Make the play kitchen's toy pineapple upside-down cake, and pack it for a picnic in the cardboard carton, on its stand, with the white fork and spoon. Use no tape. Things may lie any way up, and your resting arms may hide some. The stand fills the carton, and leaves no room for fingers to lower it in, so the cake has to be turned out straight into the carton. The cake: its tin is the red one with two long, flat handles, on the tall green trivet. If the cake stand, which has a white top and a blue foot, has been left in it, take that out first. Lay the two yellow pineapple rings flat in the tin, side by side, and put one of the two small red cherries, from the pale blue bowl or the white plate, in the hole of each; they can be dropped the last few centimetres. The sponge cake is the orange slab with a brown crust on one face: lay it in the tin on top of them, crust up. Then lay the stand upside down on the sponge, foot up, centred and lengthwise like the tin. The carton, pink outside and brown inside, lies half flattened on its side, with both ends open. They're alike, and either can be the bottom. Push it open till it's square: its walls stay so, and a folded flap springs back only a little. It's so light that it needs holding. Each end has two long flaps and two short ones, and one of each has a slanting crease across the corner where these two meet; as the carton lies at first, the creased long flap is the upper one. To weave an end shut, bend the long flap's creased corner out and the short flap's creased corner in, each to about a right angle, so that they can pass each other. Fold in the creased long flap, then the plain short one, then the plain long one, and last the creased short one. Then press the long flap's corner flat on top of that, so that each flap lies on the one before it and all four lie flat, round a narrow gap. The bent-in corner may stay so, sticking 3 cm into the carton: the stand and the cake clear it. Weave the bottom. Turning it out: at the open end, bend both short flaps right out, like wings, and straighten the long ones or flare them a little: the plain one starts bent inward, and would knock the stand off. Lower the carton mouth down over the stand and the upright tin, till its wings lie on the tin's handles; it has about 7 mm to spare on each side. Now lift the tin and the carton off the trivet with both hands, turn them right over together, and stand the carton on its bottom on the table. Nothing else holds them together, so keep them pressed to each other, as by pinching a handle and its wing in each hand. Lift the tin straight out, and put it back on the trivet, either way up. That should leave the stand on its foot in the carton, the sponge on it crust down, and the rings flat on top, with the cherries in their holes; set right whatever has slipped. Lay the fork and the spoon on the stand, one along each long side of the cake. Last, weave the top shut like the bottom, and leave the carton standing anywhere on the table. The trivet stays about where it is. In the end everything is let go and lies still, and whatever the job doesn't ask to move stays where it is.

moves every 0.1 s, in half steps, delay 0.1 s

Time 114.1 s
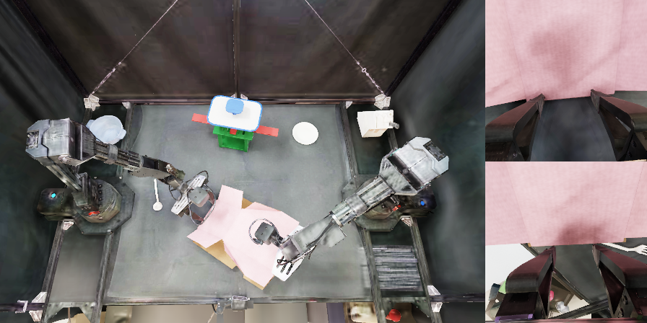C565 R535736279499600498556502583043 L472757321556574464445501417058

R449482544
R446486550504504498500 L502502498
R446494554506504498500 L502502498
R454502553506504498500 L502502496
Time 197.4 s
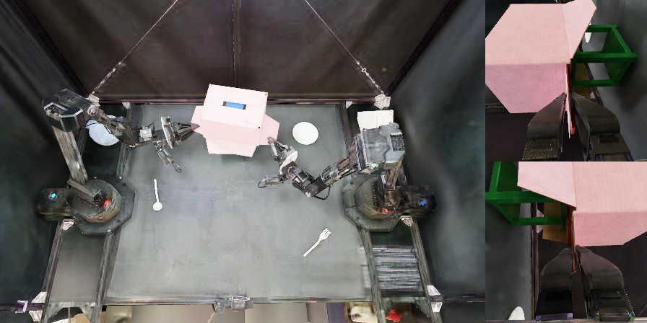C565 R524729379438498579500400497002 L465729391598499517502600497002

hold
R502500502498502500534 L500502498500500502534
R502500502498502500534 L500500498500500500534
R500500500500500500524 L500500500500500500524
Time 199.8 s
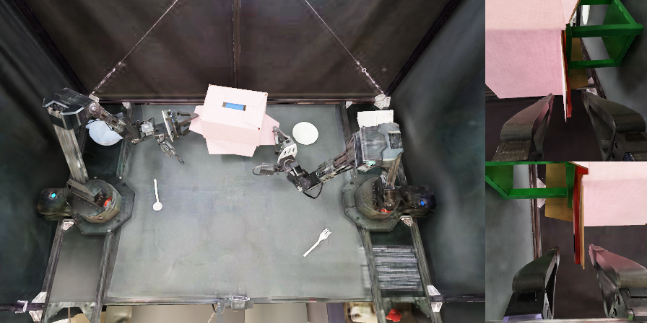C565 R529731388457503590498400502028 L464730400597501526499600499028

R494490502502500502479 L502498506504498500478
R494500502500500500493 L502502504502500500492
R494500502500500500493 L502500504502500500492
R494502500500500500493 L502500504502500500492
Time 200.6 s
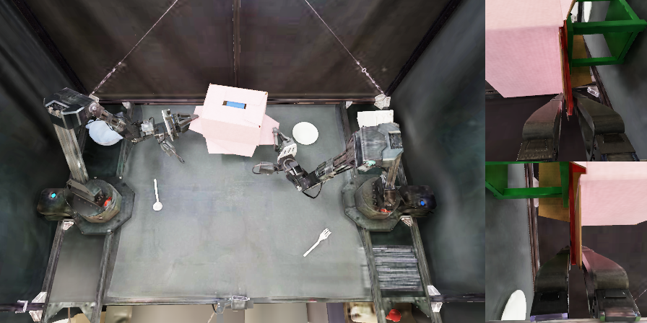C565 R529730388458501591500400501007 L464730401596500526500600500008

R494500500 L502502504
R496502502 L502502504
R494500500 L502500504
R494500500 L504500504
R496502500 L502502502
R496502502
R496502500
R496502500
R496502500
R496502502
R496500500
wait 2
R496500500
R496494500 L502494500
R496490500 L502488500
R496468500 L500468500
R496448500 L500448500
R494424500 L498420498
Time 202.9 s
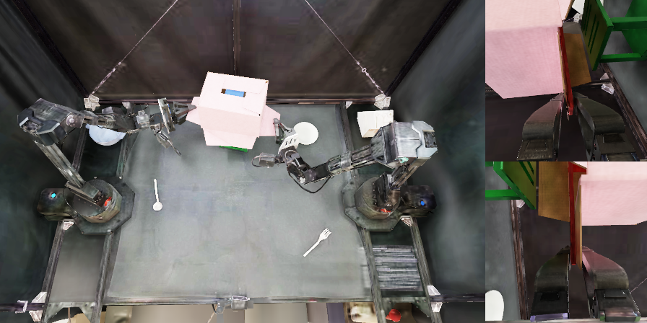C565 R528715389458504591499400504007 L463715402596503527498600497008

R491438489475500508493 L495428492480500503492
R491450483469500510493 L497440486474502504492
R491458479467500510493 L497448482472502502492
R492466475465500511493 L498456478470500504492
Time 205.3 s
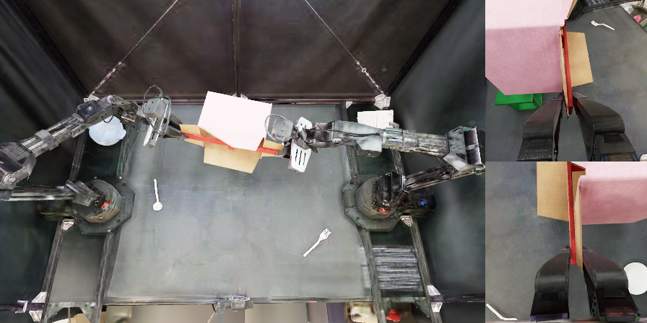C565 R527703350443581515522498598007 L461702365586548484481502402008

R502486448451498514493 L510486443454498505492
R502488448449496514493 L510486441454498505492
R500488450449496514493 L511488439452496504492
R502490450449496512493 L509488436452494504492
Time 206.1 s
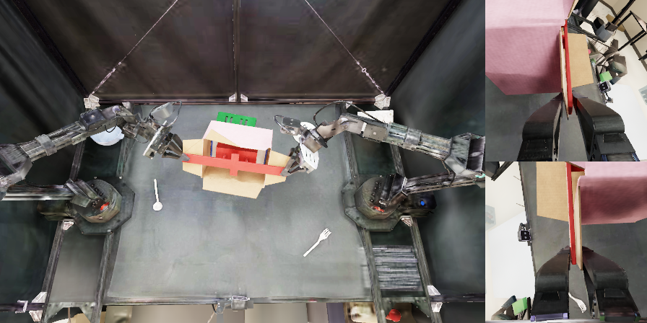C565 R530702333435567465514556582007 L463701344584541463491445417008

R503492458447494508493 L511496435450492502492
R503500462445494508493 L511502437450490500492
R503506464445492508493 L511510437448490500492
R502514466445492506493 L512520441448490500492
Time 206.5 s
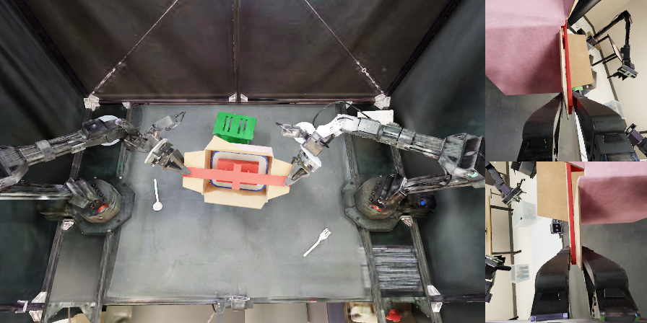C565 R531702325435551443508578562007 L464702333585531457497422438008

R502520468445494506493 L512526443450490498492
R502528470448494504493 L512534447450490498492
R502534474450496504493 L512540449452490498492
R501540480452496502493 L511546457454490499492
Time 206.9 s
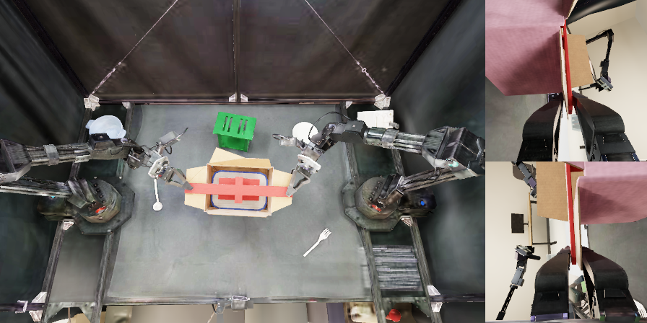C565 R533708319439530427503593536007 L466708322587519455501407463008

R501542484454496503493 L511548463456490499492
R499544490456498501493 L510550471458490497492
R498548494460500501493 L510554477462492497492
R496544500470502502493 L507550488472494496492
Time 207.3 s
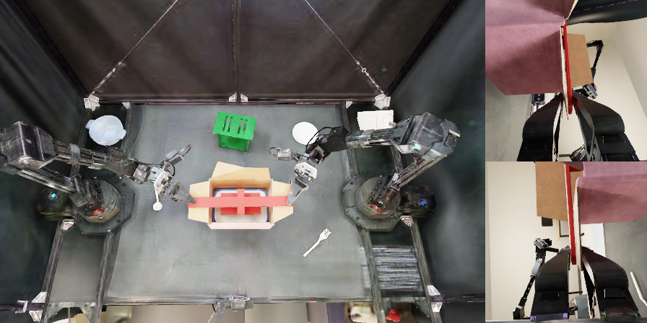C565 R535717315443511419503599511007 L467717315589508455503401488008

R494540504480504503493 L506544496482494497492
R494528506488506503493 L504530502492496497492
R491518507494506504493 L502520504
R491512507496508502493 L502514504
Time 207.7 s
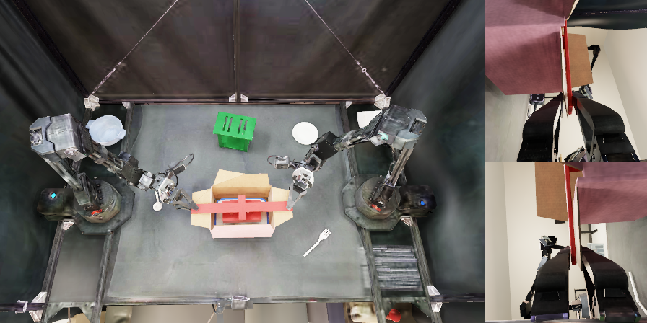C565 R535725315444503417503600501007 L468725313590504456504400499008

R491510507498506502493 L502514504
R491508507498506504493 L502510504
R491506507498506504493 L502508504
R491500507498506504493 L502502502
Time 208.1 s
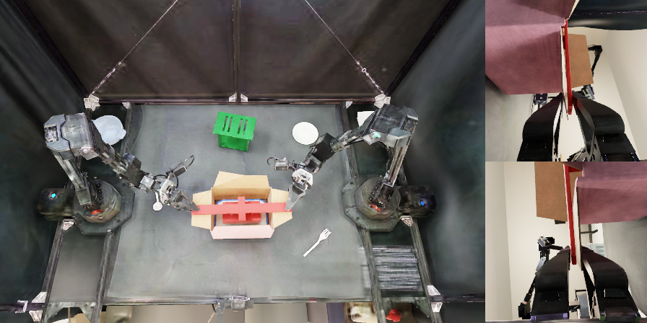C565 R535728315444503417504600501007 L468728313590504456504400499008

R493496508498506504493 L502498502
R493494508500506504493 L502498502
R494496506500506504493 L502496504
R493496508500506504493 L502496504
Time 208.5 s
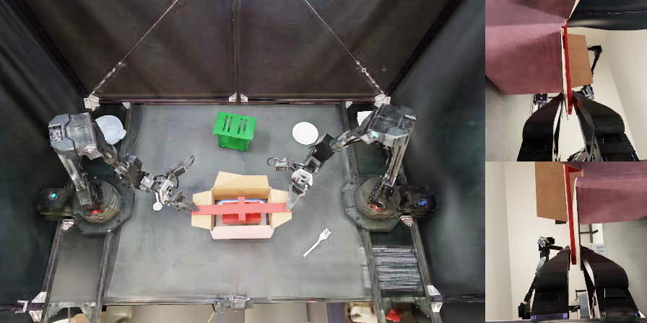C565 R535729315443502418504600500007 L468729313590503456504400500008

R493496508500506504493 L502496502
R494496506500506504493 L502496502
R493496508500506504493 L502496502
R493496508500506504493 L502496504
R493496508500506504493 L502496504
R493496508498506504493 L502496502
R494496506498506504493 L502496502
R494494506 L502496502
R494494506 L502496502
R493494508 L502496504
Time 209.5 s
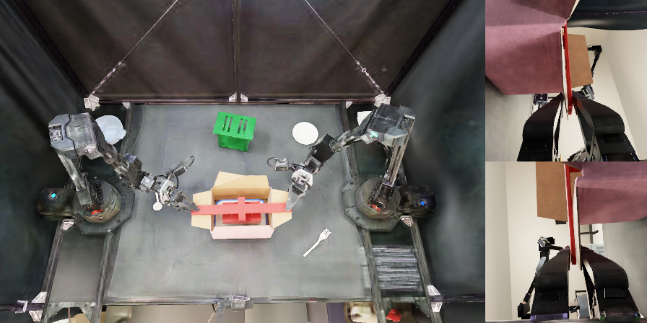C565 R535729315443502418503600500007 L468729313590503456503400499008

R494494506 L502496504
R494494506 L502496502
R494494506 L502496502
R493494508 L502496502
R493496508 L502496504
R493496508 L502496504
R494494506 L502496502
R493494508 L502496502
R493494508 L502496502
R493494508 L502496504
R494494506 L502496504
R494494506 L502496502
R493494508 L502496502
R493494508 L502496502
R494494506 L502496504
R494494506 L502496504
R493494508 L502496502
R493494508 L502496502
R493494508 L502496502
R493494508 L502496504
R493494508 L502496504
R493494508 L502496502
R494494506 L502496502
R493494508 L502496502
R493494508 L502496502
R493494508 L502496504
R493494508 L502496504
R493494508 L502496504
R494494506 L502496502
R493494508 L502496504
R494494506 L502496502
R493494508 L502496504
R493494508 L502496504
R493494508 L502496504
R493494508 L502496504
R493494508 L502496504
R494494506 L502496504
R494494506 L502496504
R493494508 L502496504
R493494508 L502496504
R493494508 L502496504
R493494508 L502496504
R494494506 L502496504
R493494508 L502496504
R493494508 L502496504
R493494508 L502496504
R493494508 L502496504
R494494506 L502496504
R493494508 L502496504
R494496506 L502496504
R493494508 L502496504
R494496506 L502496504
R493494508 L502496504
R494496506 L502496504
R494496506 L502496504
R494496506 L502496504
R494496506 L502496504
R494496506 L502496504
R494496506 L502496504
R494496506 L502496504
R494496506 L502496504
R494496506 L502496504
R494496506 L502496504
R494496506 L504496504
R494494506 L504496504
R494496506 L502496504
R494496506 L502496504
R494496506 L504496504
R494494506 L502496504
R494496506 L504496504
R494496506 L504496504
R494496506 L502496504
R494496506 L502496504
R494496506 L504496504
R494496506 L504496504
R494496506 L504496504
R494496506 L502496504
R494494506 L504496504
R494496506 L504496504
R494496506 L504496504
R494496506 L504496504
R494496506 L502496504
R494494506 L504496504
R494496506 L502496504
R494496506 L504496504
R494494506 L504496504
R494496506 L504496504
R494496506 L504496504
R494496506 L504496504
R494496506 L504496504
R496496506 L502496504
R498496506 L500496504
R500494506500504502525 L498496504500498496524
R500496506500504502525 L498496504500498496524
R500496506500502502518 L498496504500498496518
R504496498 L496496502
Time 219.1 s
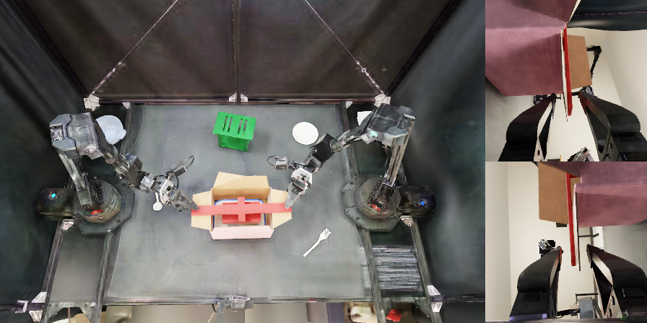C565 R534729316441501419503600500030 L468729314590503457503400500029

R518496499 L487496511
R532496502 L480498521
R556490504504496502500 L467498540
R574484503506492500500 L456500549
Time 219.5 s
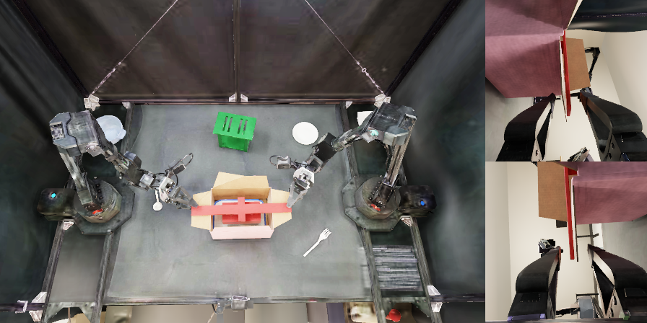C565 R537729317441502419503600500031 L467728317590502457502400499031

R583468496526470498505 L454500553502498500500
R583456486543450493505 L454500549
R561456482561436490506 L490502559512480507500
R539462489573432491500 L523506574521462512500
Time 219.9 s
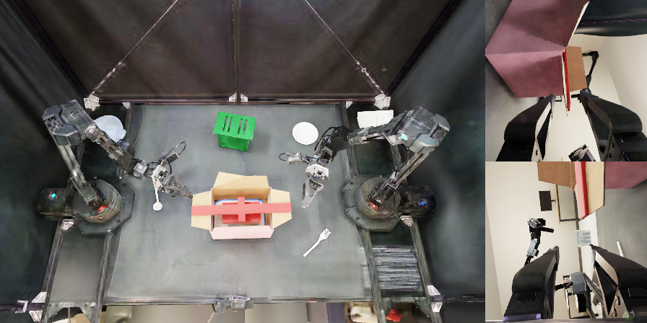C565 R550723317457518412506598517036 L461729328592503461503400498031

R511470493579432488506 L540510583524446522500
R490472499581436486500 L541514593522436528500
R456476505587444486500 L524522584513438535500
R431476507591452489500 L505528575505444538500
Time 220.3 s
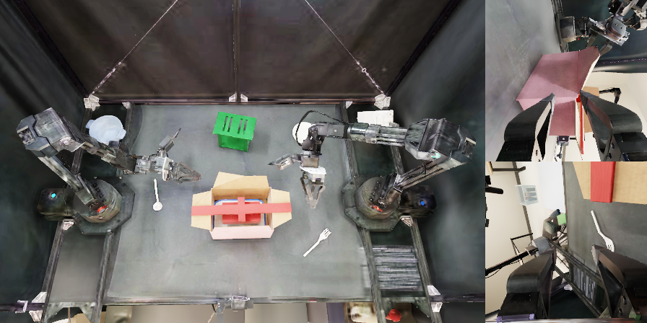C565 R551718316496561420502580560042 L468732344598521494520403487031

R391478506593468495500 L482538549499454546500
R363478506594482501500 L472542530496464552500
R341480502585496512500 L460542505496480558500
R334478498577506520500 L450540492498490560500
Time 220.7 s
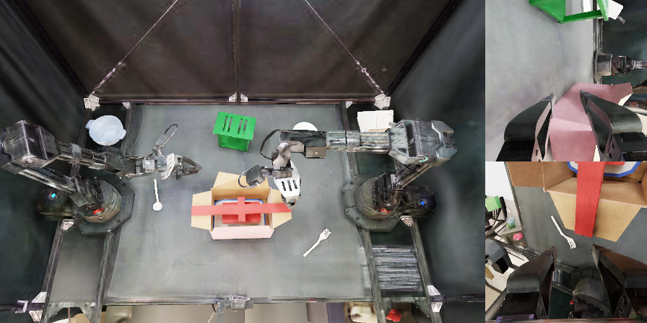C565 R533715317512593465494536593042 L465740353585549519551414497031

R360492498557510522500 L440526494503498566500
R386502496541510521500 L438508497505502571500
R432520499523506516500 L421504508503500574500
R466530498511502511500 L406508519502498576500
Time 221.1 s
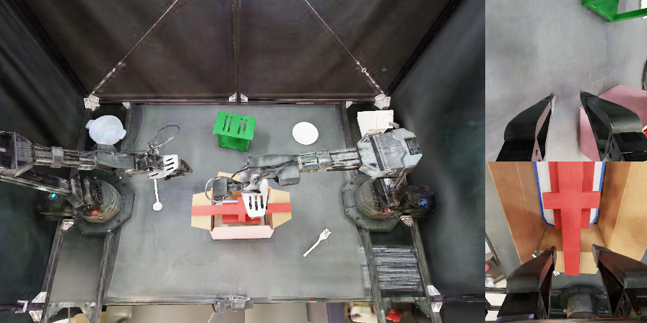C565 R511717317504600496498504600042 L453745353557579522581442500031

R484528497503500508500 L393508516487496573500
R494526498 L385504512473492570500
R498514498 L392494496454486555500
R498502496 L401490481439484544500
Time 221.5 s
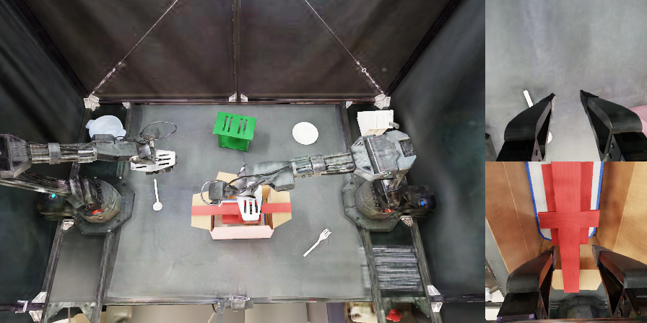C565 R508723317501600498499502600042 L434746354516598513598483505031

R498494496 L434492473438484524500
R498492498 L460496475441486508500
R498492496 L483506481464492499500
R498492498 L497514490484494499500
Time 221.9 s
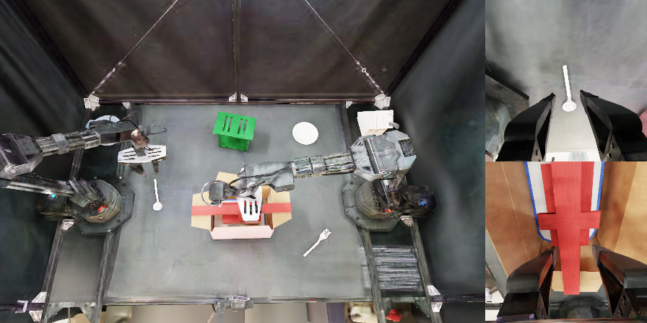C565 R508723317501600498499502600042 L422745350502598478599501515031

R498494498 L502512494
R498494496 L498510496
R500494496 L496508496
R500494498 L494506496
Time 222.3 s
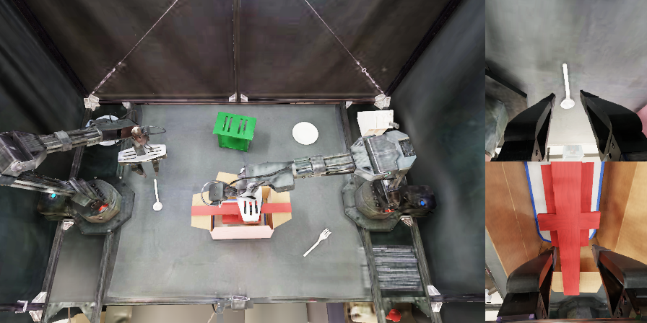C565 R508723317500600499498501600042 L423745349504597475599501517031

R500494498 L496504496
R500494498 L496504498
R498492498 L496504498
R500494498 L496504498
R500494498 L496504498
R500494500 L496504498
R500492500 L496504498
R500492500 L496504498
R500492500
R500492500
R500492500
hold
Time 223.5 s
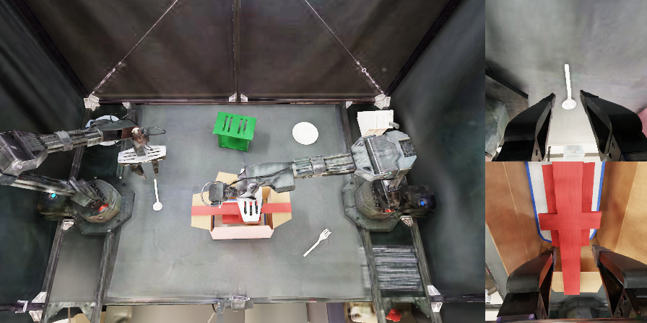C565 R508723317500600499498501600042 L422746349503597474599501517031

hold
hold
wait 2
R502512500 L502512494
R504522498 L505524490
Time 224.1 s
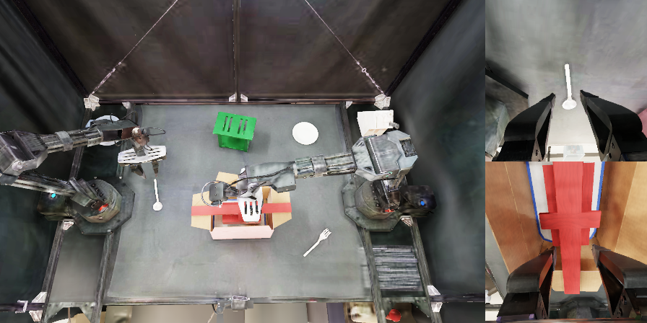C565 R508723317500600499498501600042 L422747349503597474599501517031

R504530498 L507534486500498500493
R506532496 L505536486500496500493
R504526498 L505530488
R502522500 L505526490
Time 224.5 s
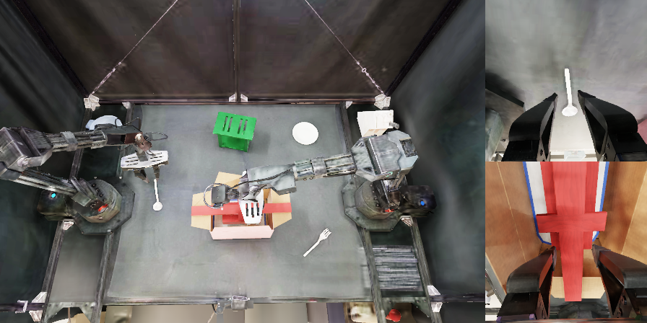C565 R509728316500600499498501600042 L423752347503597474599501516025

R500518500 L503522492
R500518500 L502518494
R498512500 L500512496
R498510500 L500510496
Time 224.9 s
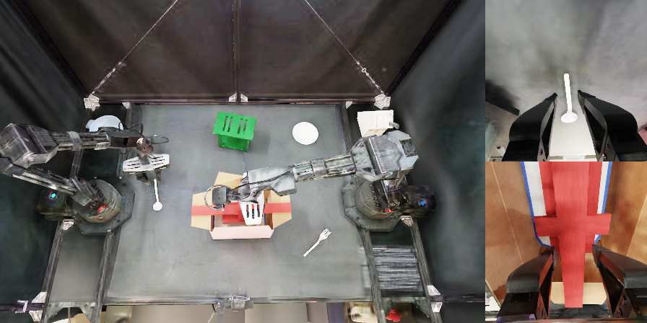C565 R509730316499600499498501600042 L423756346503597474599501517024

R498508500 L500512494
R500510500 L500512494
R500510500 L500512496
R500508500 L500512496
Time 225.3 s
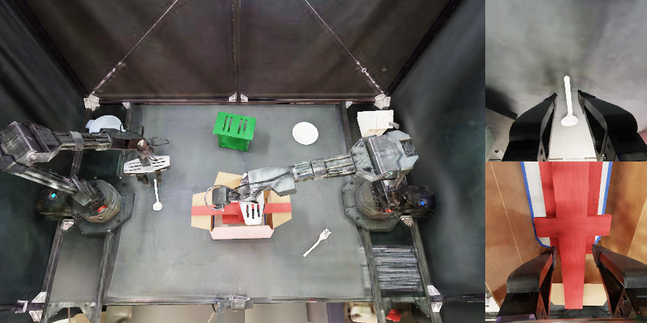C565 R509730316499600499498501600042 L424758345503597474598501517024

R498506500 L500508496
R498506500
R498506500502500498460 L500502498500498500475
R498506500502500498460 L500502498500498500475
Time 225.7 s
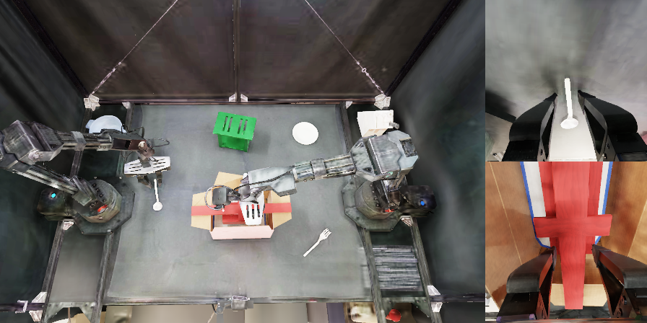C565 R509731316499600499498501600035 L424759345503597474598502518018

R500506500502500498471 L502500500500498500488
R498506500500500498471
R498506500500500498471
R498506500
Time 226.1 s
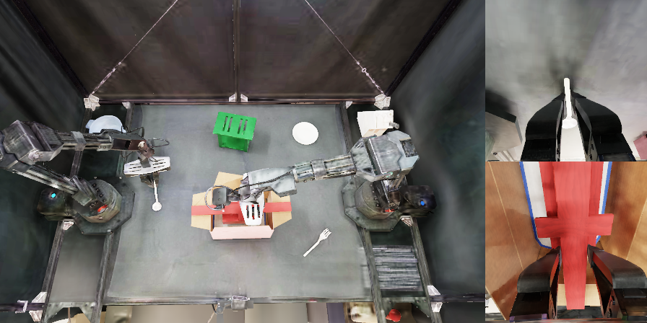C565 R509731316499600499498501600029 L423759344503597474598502518004

R498506500
R498506500
R498506500
R498506500
R498506500
R498506500
R498506500
R500506500
R498506500
R498506500
R498506500
R500504500
R498504500
R498498500 L502494500
R500494500 L502486500
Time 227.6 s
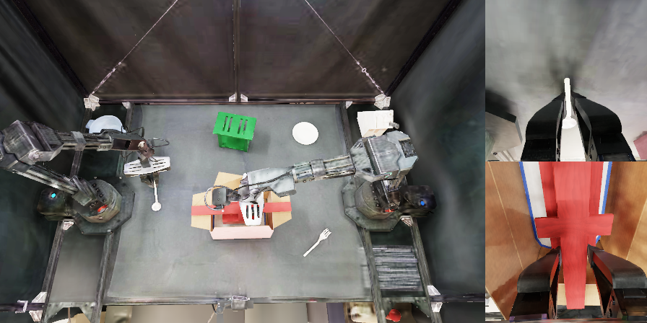C565 R509731316500600499498501600029 L423759344503597474598502518004

R500486500 L502466500
R500478500 L504450502
R498472500 L508430507
R496468500 L508418507
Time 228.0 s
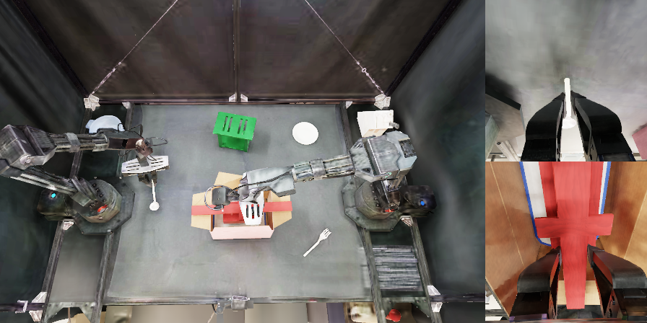C565 R510729316501600500498500600029 L423753344502596473598503518004

R496466500 L506416506
R496462500 L506418506
R496460500 L506440506
R496456500 L506462506
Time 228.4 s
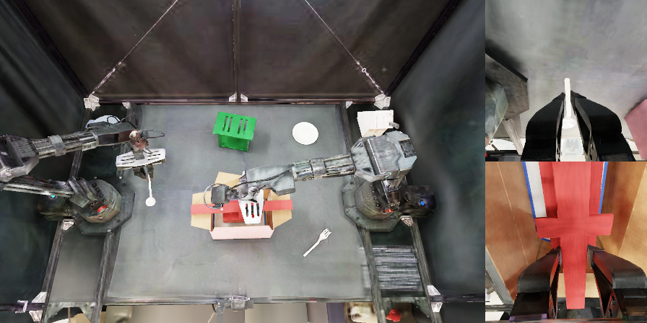C565 R510726316502600500498500600029 L423741344502596473598503518004

R496442500 L508480507
R498428500500500506490 L508488507
R498416500500500506490 L508490507
R498406500500498506490 L508490507
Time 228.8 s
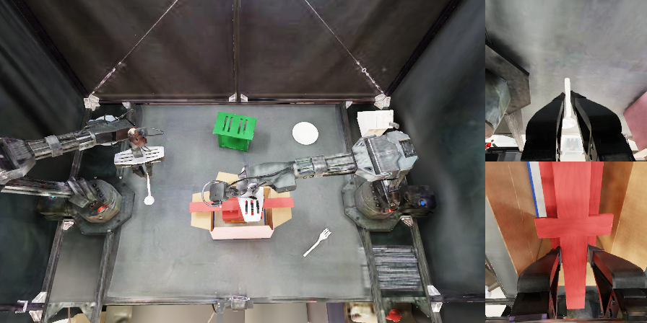C565 R509719316503600500498500600029 L423739344502596473598503518004

R500402500500500506490 L508490507
R500400500500500506490 L506494504
R499408508 L504494504
R499418518 L506494504
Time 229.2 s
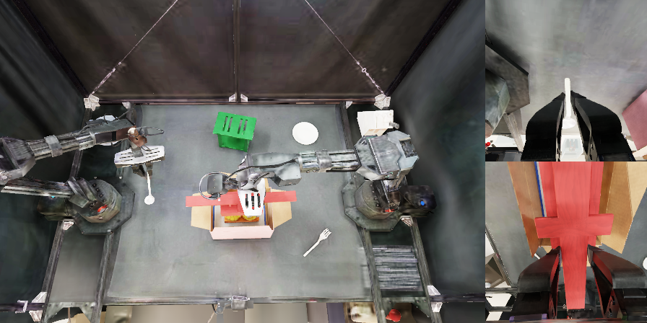C565 R509704317502600500498500600029 L423738344503596474598502518004

R497448546500504504490 L506494504
R495472574500508502490 L506494504
R492486584500510502490 L504496504
R492490588500510502490 L504496504
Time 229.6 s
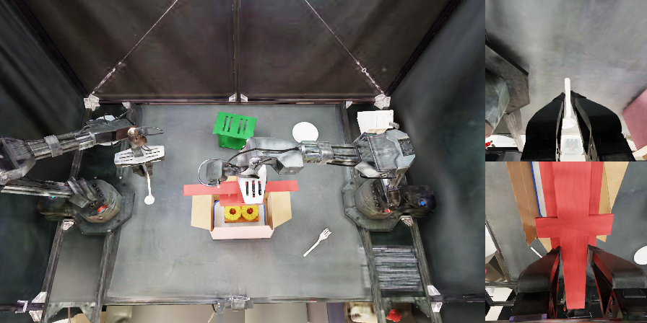C565 R509696323501600500500500600029 L423738344503596474598502518004

R492492588500508502490 L504496502
R492492588500508504490 L504496502
R491496590500508504490 L504496502
R493498592500508502490 L504496504
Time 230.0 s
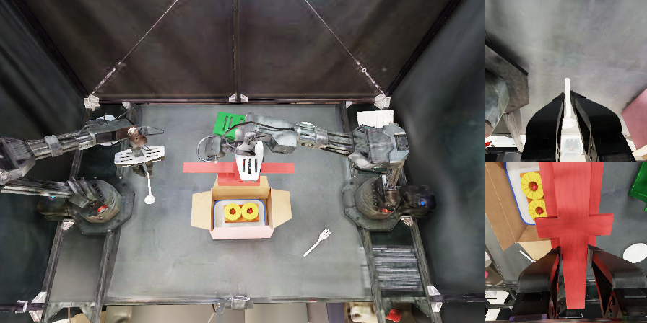C565 R507696337501600500505500600029 L423738344503596474598502518004

R494500588500508502490 L504496504
R494508588500508502490 L502498502
R494512588500508504490
R494514586500508504490
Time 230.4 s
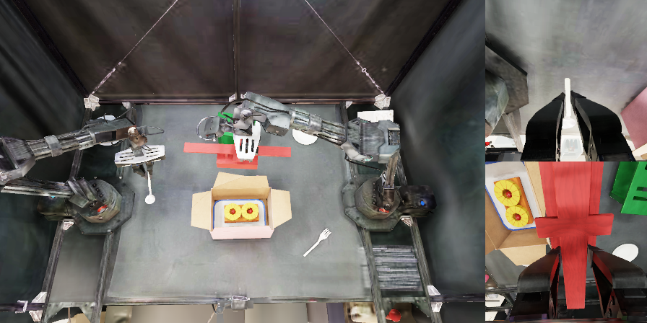C565 R506698351501600499509500600029 L424738344503597474598502518004

R494518586500508504490
R494522586500508504490
R492522584500508504490
R494522584502508504490
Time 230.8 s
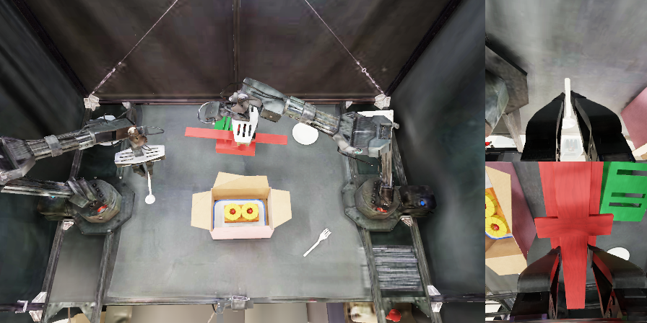C565 R505703365501600499514501599029 L424738344503597474598502518004

R494522584502508502490
R494520584502508504490
R498508560
R500502552
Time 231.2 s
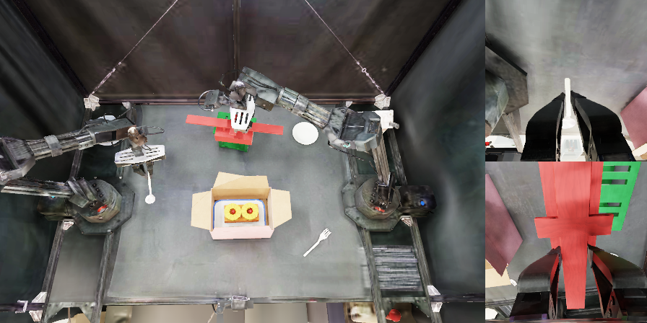C565 R504708378501600499518501598029 L424737344503597474598502518004

R496500550502502504490
R496502552502504502490
R500500550502506502490
R503498542
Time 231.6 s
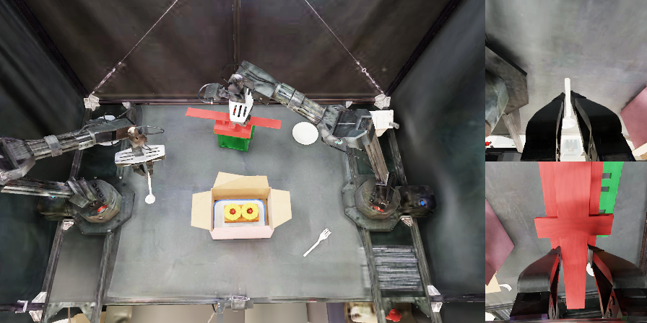C565 R503711385501600499520501598029 L424737345503597474598502518004

R504494530
R502496522
R503500516
R503500518
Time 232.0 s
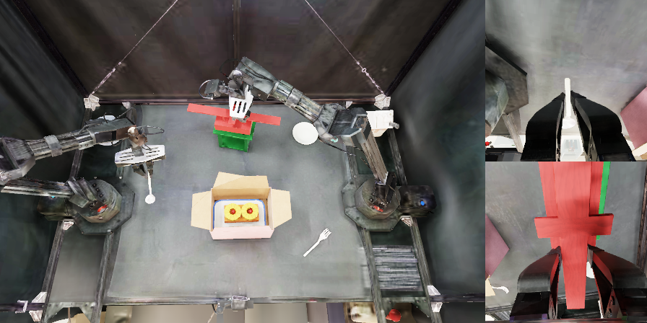C565 R503712389501600499521501598029 L424737345503597474598502518004

R503504518
R505504516
R507504515
R507504513
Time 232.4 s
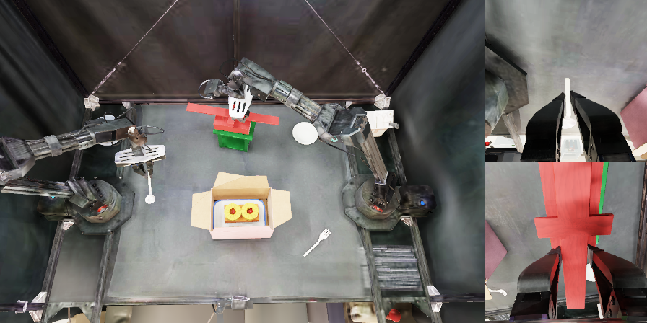C565 R502714390500600499521501598029 L424737345503597474598502518004

R507502511
R507496509
R507492509
R507490509
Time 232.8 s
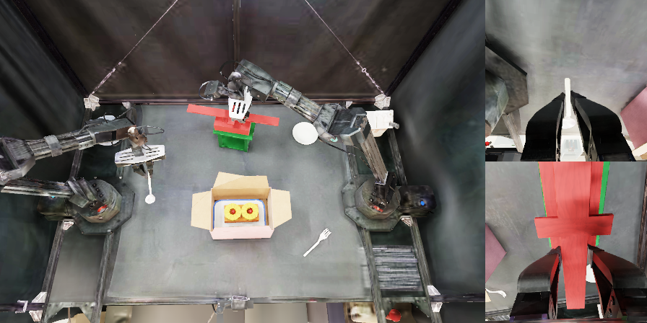C565 R502715390500600499521501598029 L424737345503597474598502518004

R507490509
R505488508
R505488508
R505488508
R507488511
R507488511
R505488508
R507488511
R505488508
R505488508
R505488508
R505488508
R506488506
R504490504
